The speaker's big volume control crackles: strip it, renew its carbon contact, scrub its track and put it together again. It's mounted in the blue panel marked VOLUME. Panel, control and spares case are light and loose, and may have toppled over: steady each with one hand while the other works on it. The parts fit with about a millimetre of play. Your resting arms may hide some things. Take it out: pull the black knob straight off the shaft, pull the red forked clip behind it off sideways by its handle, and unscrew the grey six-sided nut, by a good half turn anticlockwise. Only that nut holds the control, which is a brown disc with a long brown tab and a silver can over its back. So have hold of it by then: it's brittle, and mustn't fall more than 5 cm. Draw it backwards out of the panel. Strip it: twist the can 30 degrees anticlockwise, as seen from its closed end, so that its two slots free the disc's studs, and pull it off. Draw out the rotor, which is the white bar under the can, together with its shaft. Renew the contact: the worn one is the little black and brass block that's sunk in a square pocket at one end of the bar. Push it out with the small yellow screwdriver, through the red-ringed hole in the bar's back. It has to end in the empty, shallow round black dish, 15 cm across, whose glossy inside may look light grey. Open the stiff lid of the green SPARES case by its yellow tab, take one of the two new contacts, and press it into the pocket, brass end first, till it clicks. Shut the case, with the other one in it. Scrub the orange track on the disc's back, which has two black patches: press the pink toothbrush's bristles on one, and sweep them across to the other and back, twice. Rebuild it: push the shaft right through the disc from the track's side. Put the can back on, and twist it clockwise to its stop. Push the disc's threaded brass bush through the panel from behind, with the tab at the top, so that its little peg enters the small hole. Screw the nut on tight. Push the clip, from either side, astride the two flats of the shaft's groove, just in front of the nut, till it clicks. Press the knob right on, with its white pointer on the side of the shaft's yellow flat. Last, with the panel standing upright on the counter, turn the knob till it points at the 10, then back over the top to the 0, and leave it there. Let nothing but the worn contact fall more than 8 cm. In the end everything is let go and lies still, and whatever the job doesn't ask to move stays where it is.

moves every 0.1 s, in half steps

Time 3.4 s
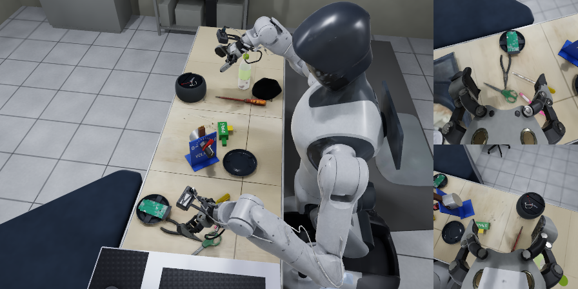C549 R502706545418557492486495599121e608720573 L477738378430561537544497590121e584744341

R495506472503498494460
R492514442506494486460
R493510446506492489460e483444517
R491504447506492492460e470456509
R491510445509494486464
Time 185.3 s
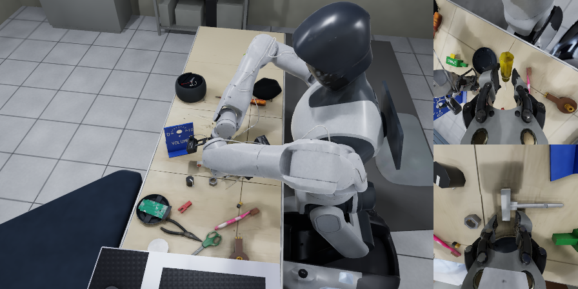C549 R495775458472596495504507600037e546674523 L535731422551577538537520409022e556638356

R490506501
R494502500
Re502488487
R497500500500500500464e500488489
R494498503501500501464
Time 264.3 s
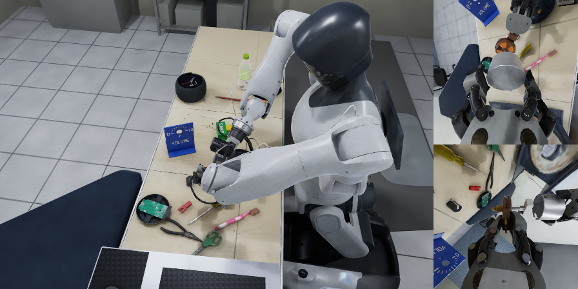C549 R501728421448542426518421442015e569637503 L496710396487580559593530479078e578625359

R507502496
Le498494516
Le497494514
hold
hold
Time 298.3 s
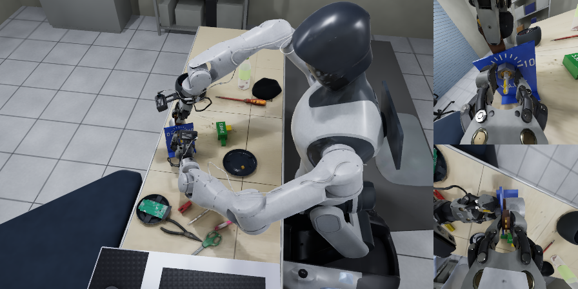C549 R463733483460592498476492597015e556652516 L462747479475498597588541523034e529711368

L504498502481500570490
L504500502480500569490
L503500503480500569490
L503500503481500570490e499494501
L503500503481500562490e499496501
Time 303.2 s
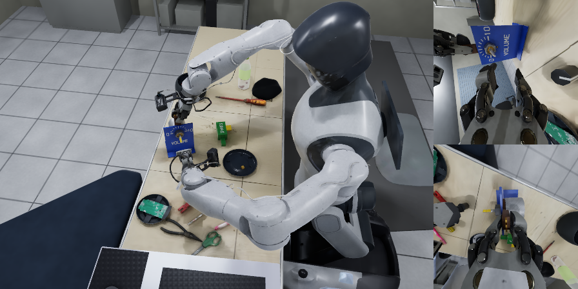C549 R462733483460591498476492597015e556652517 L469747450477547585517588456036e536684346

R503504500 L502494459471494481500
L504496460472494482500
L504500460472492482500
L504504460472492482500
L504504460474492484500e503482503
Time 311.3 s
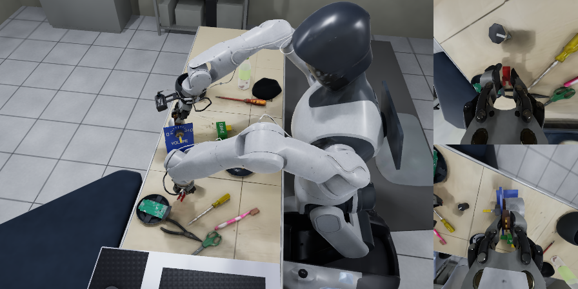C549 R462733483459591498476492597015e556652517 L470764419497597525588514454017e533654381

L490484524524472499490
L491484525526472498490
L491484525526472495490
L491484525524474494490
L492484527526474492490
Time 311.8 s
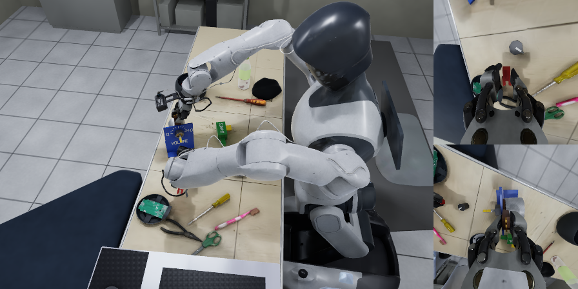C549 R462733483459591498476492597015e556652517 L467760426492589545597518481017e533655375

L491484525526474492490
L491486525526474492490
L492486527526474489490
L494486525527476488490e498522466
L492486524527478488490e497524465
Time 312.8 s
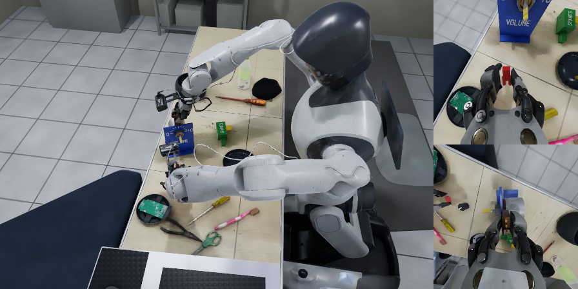C549 R462733483459591498476492597015e556652517 L463753439483561578596492527017e532664364

L489484527529482484490
L491484525529484481490e495536477
L490484524529484481490e495538477
L487482524529484481490
L490484524530486480490
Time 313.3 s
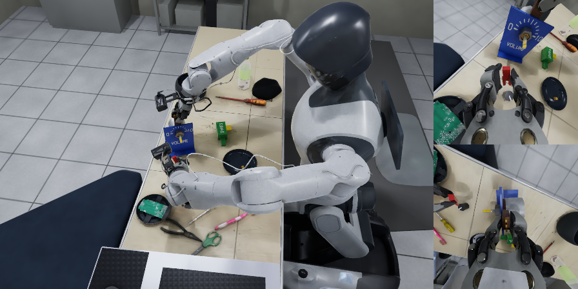C549 R462733483459591498476492597015e556652517 L461749446480542589588468535017e530672361

L490486524530486480490
L490486524529488478490
L491484525529490478490e495546489
L489486527527492479490e495550489
L490484524532490478490
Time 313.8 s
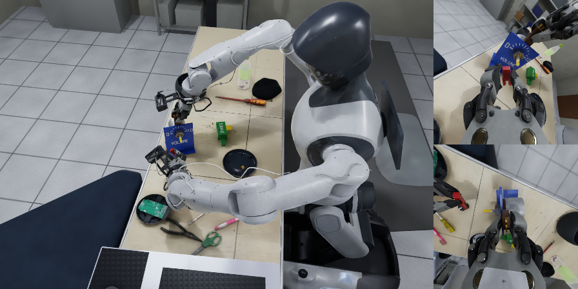C549 R462733483459591498476492597015e556652517 L459745453478521595576442531017e528682360

L488484522532492478490
L491488525529496478490
L491486528529496478490e497556506
L491486528529498478490e500562503
L486488532524498482490
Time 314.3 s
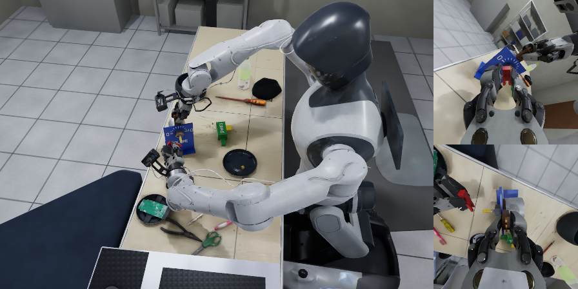C549 R462733483459591498476492597015e556652517 L457741460476500597562423515017e527693362

L488494536514498489490
L495494538510500493490
L495496521504500496490e503530503
L497500517e506530497
L494496514
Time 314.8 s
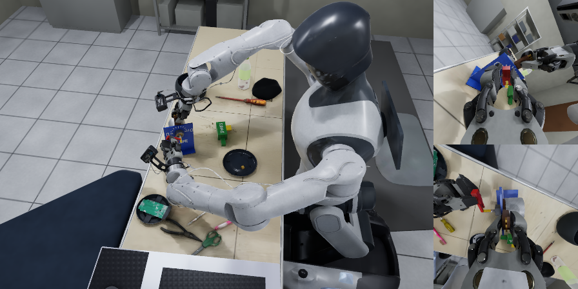C549 R462733483459591498476492597015e556652517 L455740467476496597558419511017e527700366

L495498515
L500498517
L497500514
L497500514e503520503
L498500513e504524502
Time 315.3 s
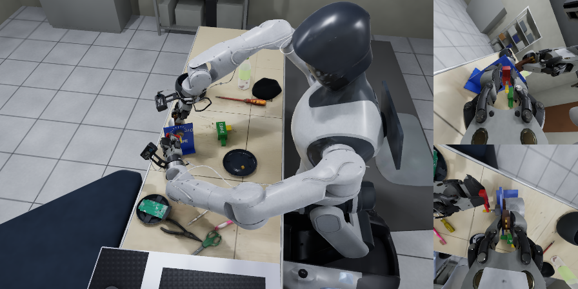C549 R462733483459591498476492597015e556652517 L455740471476496597558419511017e527702368

L497496508
L496498504
L498500504
hold
hold
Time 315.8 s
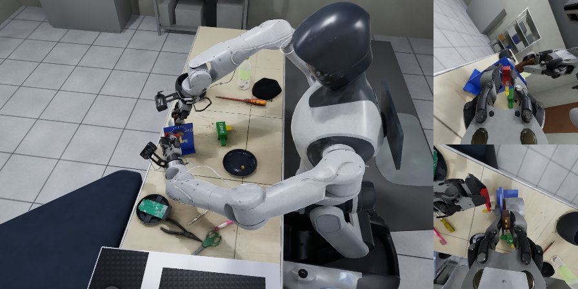C549 R462733483459591498476492597015e556652517 L454740471476496597558419511017e527704368

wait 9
L507504502501498501490
L513508505501498504490
L517514503
L514514500
L510510502
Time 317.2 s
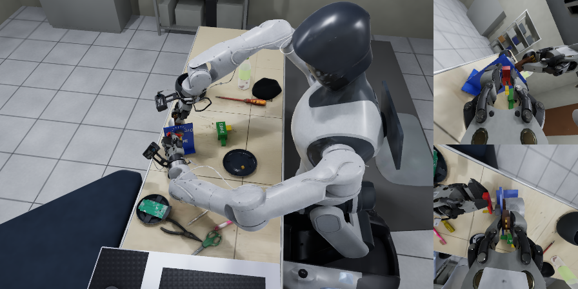C549 R462733483459591498476492597015e556652517 L456741472474494597559420511017e527705367

L508508503e506518494
L506504506e506520494
L504502504
L504502504
L504502507
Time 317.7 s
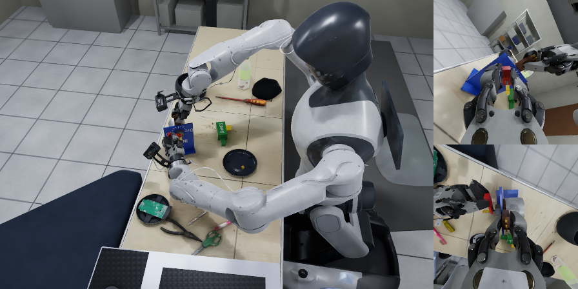C549 R462733483459591498476492597015e556652517 L456742473474495597559420511017e528707367

L504502507
L504502507
L504502507
L504502507e503514500
L503502506e504516499
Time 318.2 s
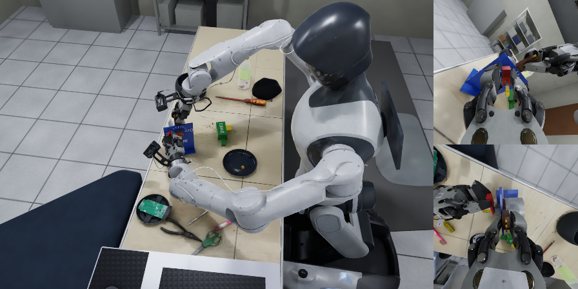C549 R462733483459591498476492597015e556652517 L456742474475495597559420511016e528708368

L503500506
L503502506
L504502507
L504502504
L507502502
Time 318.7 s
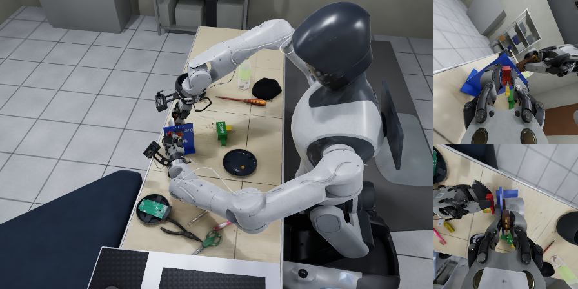C549 R462733483459591498476492597015e556652517 L456742474475495597559420511016e528709368

L510504499
L511506497
L510506499
L508506500e506510494
L507504502e504510496
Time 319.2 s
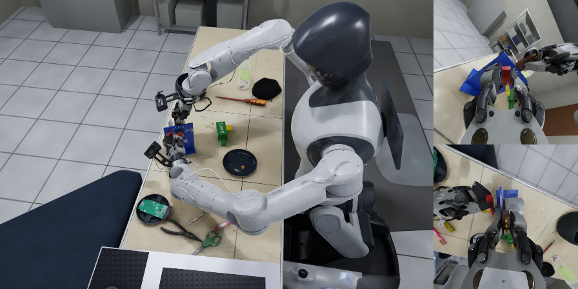C549 R462733483460591498476492597015e556652517 L457742474474495597559420511016e529710367

L506504500
L506504500
L506504500
L506504500
L506504500
L506504500
L504502502
L504502502
L504502502
L504502502
L503502503
L503502503
L506504503
L507504502
L508508503503500492490
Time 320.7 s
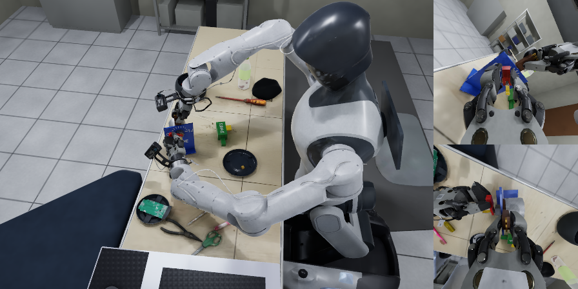C549 R462733483460591497476492597015e556652517 L457743473474494596558420511016e529710366

L511512506505502485490
L511510506503502489490
L511504506497500508485
L507496504495498524486
L508498503494500522486e504508493
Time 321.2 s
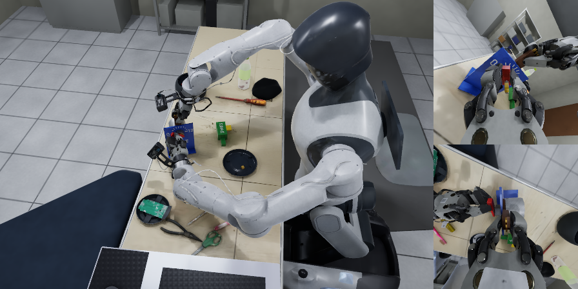C549 R462733483460591497476492597015e556652517 L459744474475494597563423512014e530711365

L506502503499500501490e506514497
L501506501505500485490
L501506501503502489490
L503504503
L503504503
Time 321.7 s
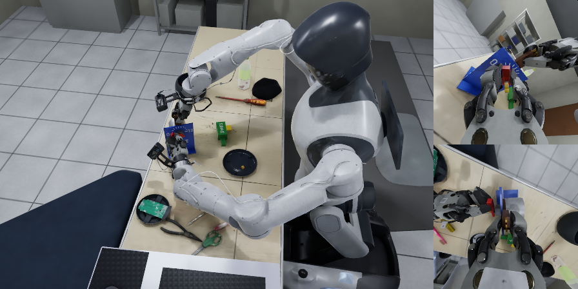C549 R462733483460591497476492597015e556652517 L459744474475494596559420511014e530713365

L503504503
L503504503
L503504503
L503504503
L503504503
L503504503
L503504503
L503504503
L503504503
L503504503
L503504503
L503504503
L503504503499500499522
L503504503499500499522
L501500501500500500517
L492492497
L490492496
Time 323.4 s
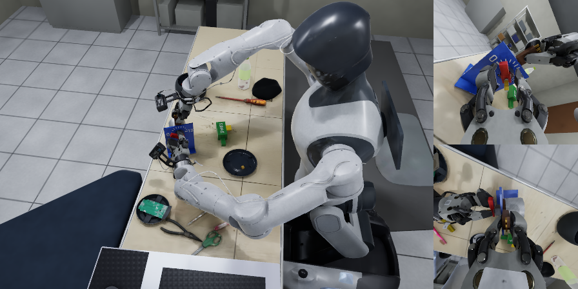C549 R462733483460591497476492597015e556652517 L461745475476495597559420510035e530713365

L490492496
L489492494
L489490494
L490492496
L492494497
L492492497
L492492497
L492492497
L492492497
L493492496
L493492496
L494494497
L494494497
L494494497
L494494497
L494494497
L494494497
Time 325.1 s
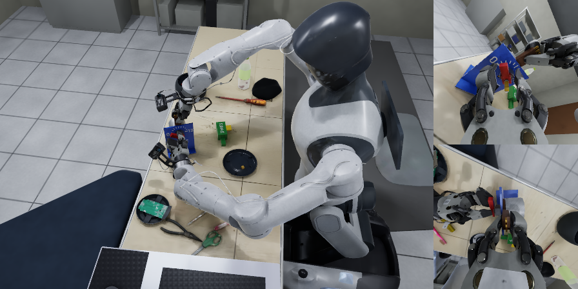C549 R462733483460591497476492597015e556652517 L461745475475495597559420511035e530713365

L496496498
hold
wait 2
L505500473
L513502449
L514506440494500503517
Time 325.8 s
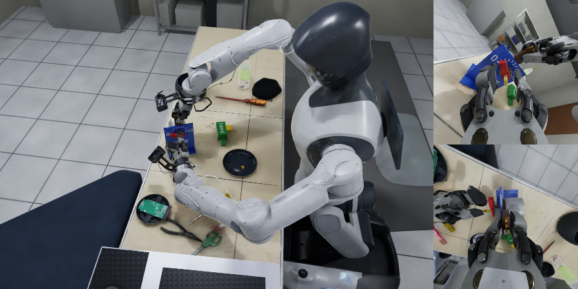C549 R462733483460591497476492597015e556652517 L461744468475494597559420511038e532712360

L518512447489500503517
L515512464479500507510
L512514478470502509500e512478466
L513510485467504512500e508478473
L510508485467504512500
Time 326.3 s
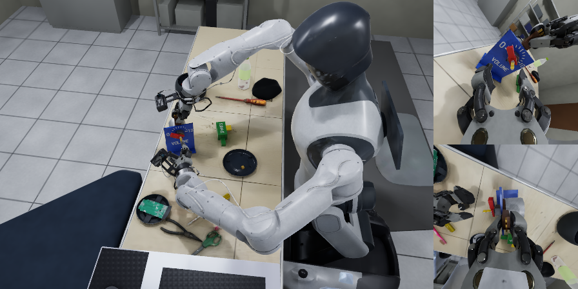C549 R462733483460591497476492597015e556652517 L464748460475516596565430529051e535706350

L512508486467506512500
L513510485467508512500
L512512483467508509500
L510514482467508509500
L510512485467510512500
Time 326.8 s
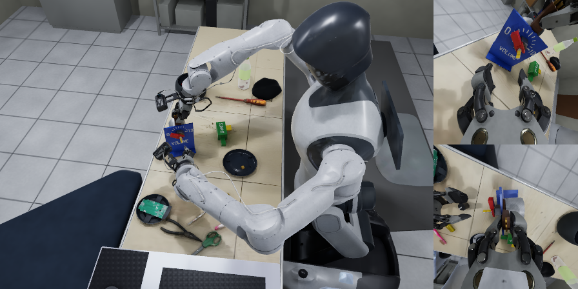C549 R462733483460591497476492597015e556652517 L466751455478542588573447543051e535698348

L512514483466510510500
L512512483467510509500e499484501
L512512483469512508500e496486504
L509510486469512508500
L509510486469514508500
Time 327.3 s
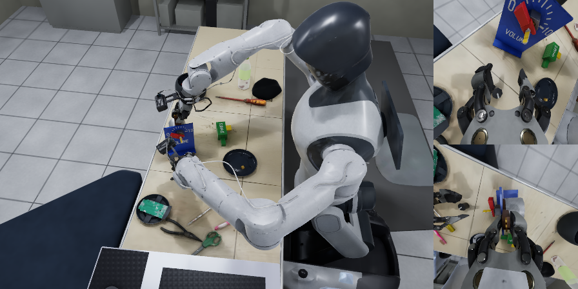C549 R462733483460591497476492597015e556652517 L468755450482565574581467548051e534693349

L509506495474536533500
L503502500479558559500
L503504500481564565500
L503504500481566565500e500506500
L503504500480564563500e500512500
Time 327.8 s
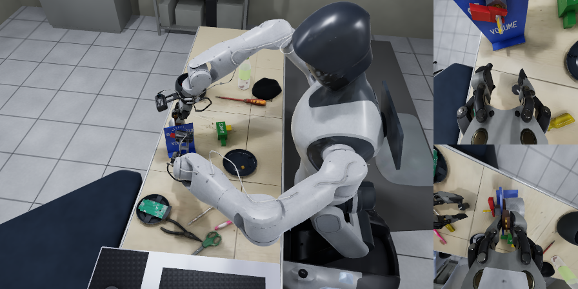C549 R462733483460591497476492597015e556652517 L468754449484570570597523499051e533690350

L501502501483562563500
L501502501483564563500
L504504499481566562500
L501504499480564563500
L500502500481564565500
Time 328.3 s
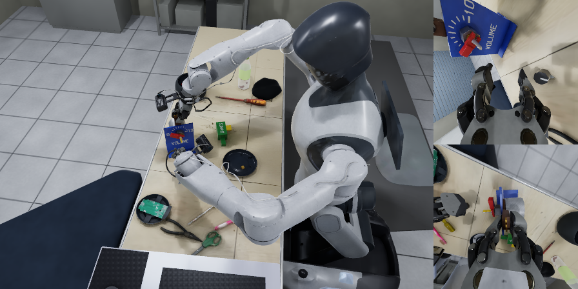C549 R462733483460591497476492597015e556652517 L467753451482571568550567444051e533689350

L506504500481566565500
L504506499480566566500e500488503
L504506499479566565500e500490503
L506504500480564563500
L509510492475544538500
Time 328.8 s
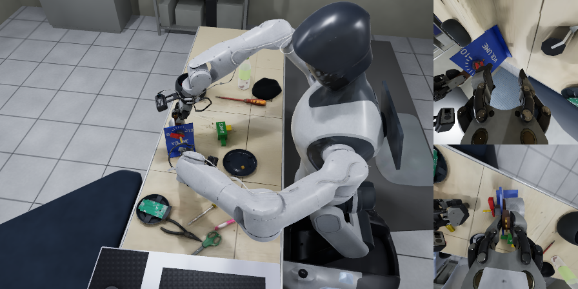C549 R462733483460591497476492597015e556652517 L468752451481572566470560426051e532684352

L512516483469522511500
L509512486466516505500
L506512483466518505500
L509514483467518503500
L506514480467518503500
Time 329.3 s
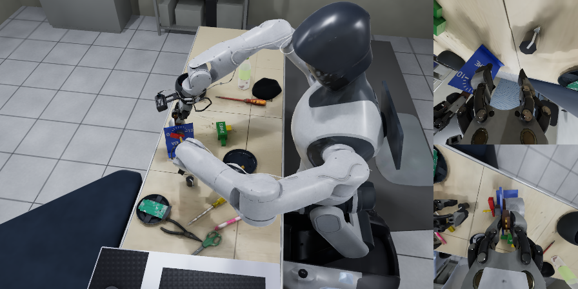C549 R462733483460591497476492597015e556652517 L471757447487588545455535418051e530677359

L508514482469520502500
L506514483467520501500
L508514482467520501500
L508514482467520501500
L505512482470518498500
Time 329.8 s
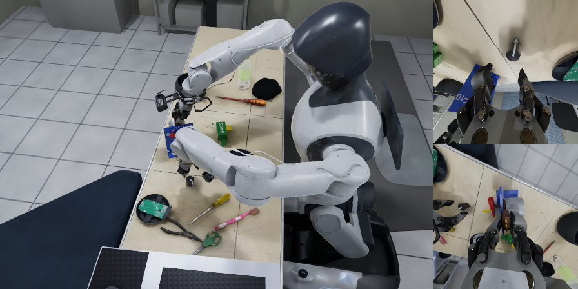C549 R462733483460591497476492597015e556652517 L474760443494598520440512421051e527672370

L505510487476516498500
L503510489480512500500
L502506493489506500500
L502506493490508498500
L503506489486510497500
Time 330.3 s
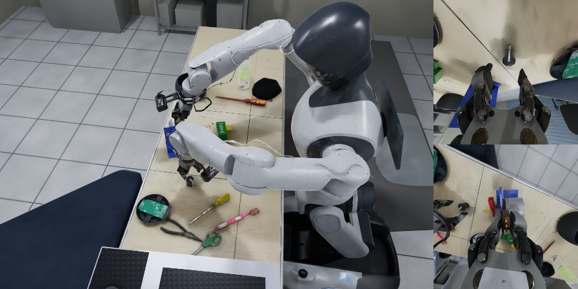C549 R462733483460591497476492597015e556652517 L476762440497600507433503426051e526671377

L503508489483512497500
L502508490484510498500
L500506494492504500500
L501504499
L500504497
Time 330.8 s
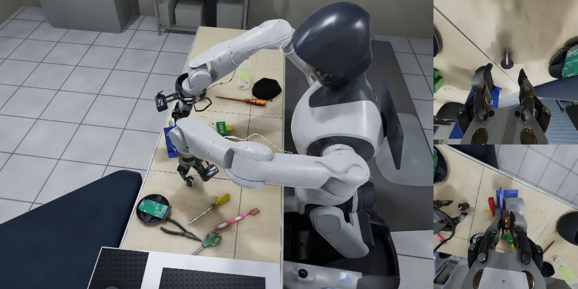C549 R462733483460591497476492597015e556652517 L476763439498600499429498429051e526671382

L500504497
L500504497
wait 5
L499518501
L499532501500498500500
L501534499
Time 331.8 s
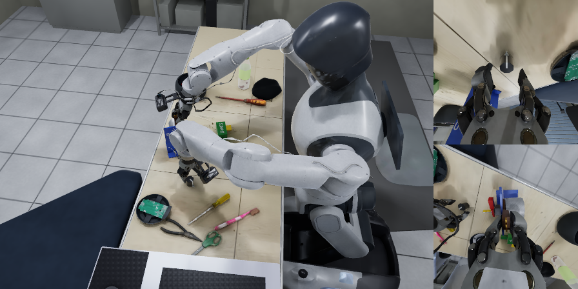C549 R462733483460591497476492597015e556652517 L476768439498600499429498429051e525673382

L500526500
L500522500
L500518500
L500514500
L500508500
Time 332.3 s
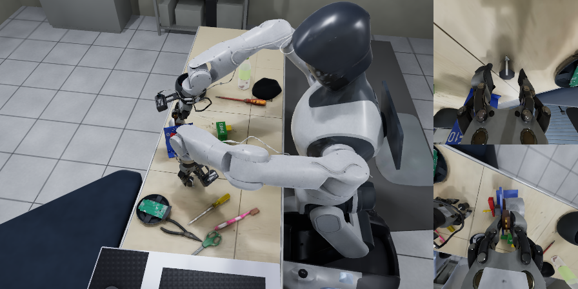C549 R462733483460591497476492597015e556652517 L476772439498600499430498429051e524676383

L500510500
L499512499
L499512499
L500508500
L500504500
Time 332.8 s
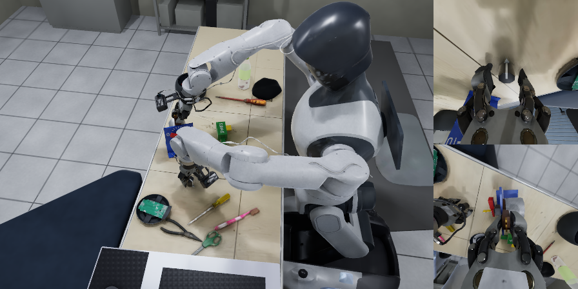C549 R462733483460591497476492597015e556652517 L476775439498600499430498429051e524677384

hold
L500500500500498500460
L499500501500498500460
L499500501500500500461
L501500501500500500466
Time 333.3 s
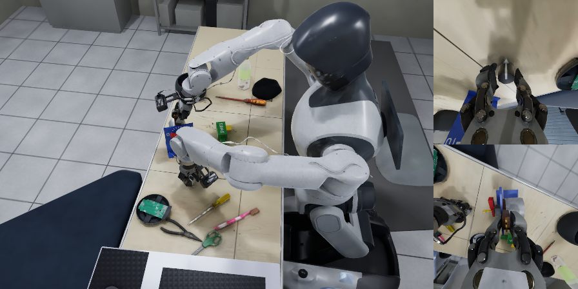C549 R462733483460591497476492597015e556652517 L476775439498600499430498429034e524677384

L503500500500500500466
L503500500500500500466
hold
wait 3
L500474500
L500446500
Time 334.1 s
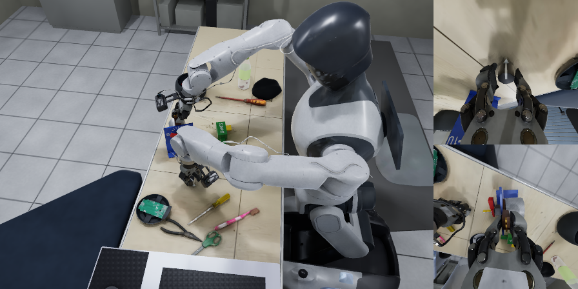C549 R462733483460591497476492597015e556652517 L476772439499600498430498429034e524676382

L494448508514490503490
L494468514525484506490
L497490511528482506490
L498496516530480505490
L500498514532480502490
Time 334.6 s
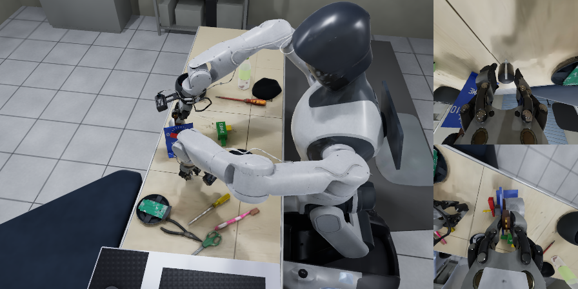C549 R462733483460591497476492597015e556652517 L474766442492598520441511420034e527674371

L500500514531480501490
L498500513531480501490
L500500514533482499490
L498502513533482497490
L500500514533482497490
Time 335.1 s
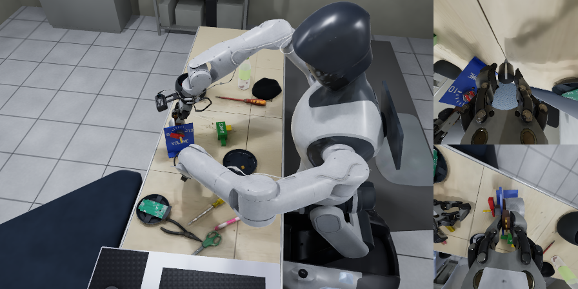C549 R462733483460591497476492597015e556652517 L473766445486588545456535417034e529681358

L500498514533482497490
L498496513533484497490
L498492513534484495490
L498490513534484495490
L497488511534484492490
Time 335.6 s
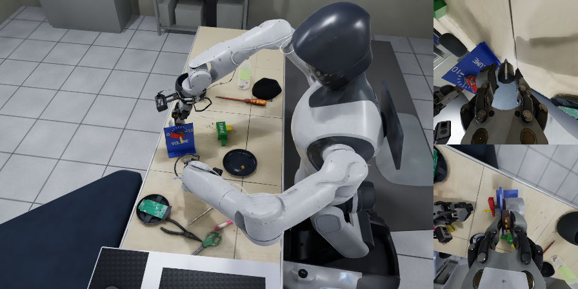C549 R462733483460591497476492597015e556652517 L472764448481572567469560426034e533688349

L497486511534486492490
L495482513534486492490
L495480513533488491490
L497478511534490490490
L493476510536488491490e514536486
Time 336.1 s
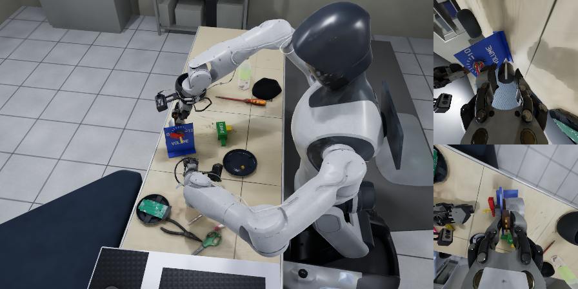C549 R462733483460591497476492597015e556652517 L472758451478549584482583447034e536696345

L491476508534488490490
L493474510534490490490
L493472510534492490490
L494474508534494490490
L494474508534496490490
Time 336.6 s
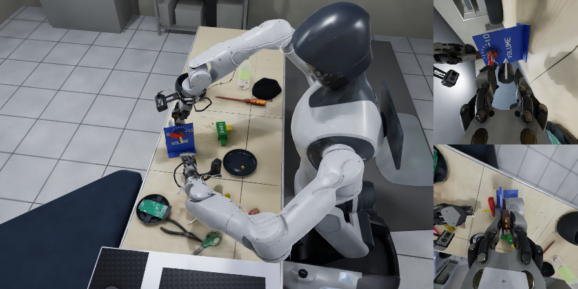C549 R462733483460591497476492597015e556652517 L470751453475523594493596475034e539703344

L494476511534496487490
L494476511534496487490
L495474513534498490490
L497486508531498454490
L497498503526500417490
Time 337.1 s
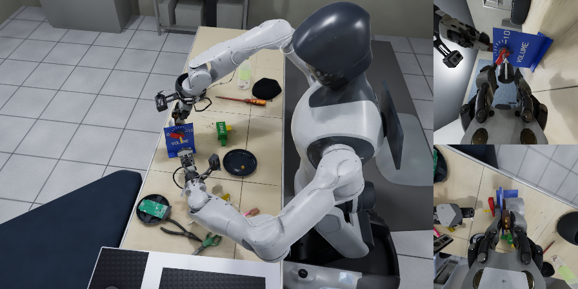C549 R462733483460591497476492597015e556652517 L470747455475503597524597504034e539711346

L497494500526500409490
L496492501526500412490e511526497
L497494500526500412490e513528499
L494492497528498410490
L496494498528498410490
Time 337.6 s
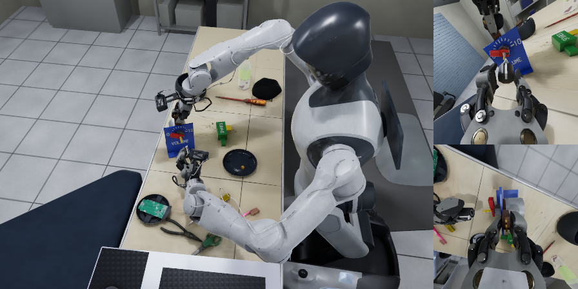C549 R462733483460591497476492597015e556652517 L470748455477501597588542521034e541715346

L494496500526500412490
L496498501525500410490
L494496500525500410490
L499496501526500409490
L496496501525500410490e507516502
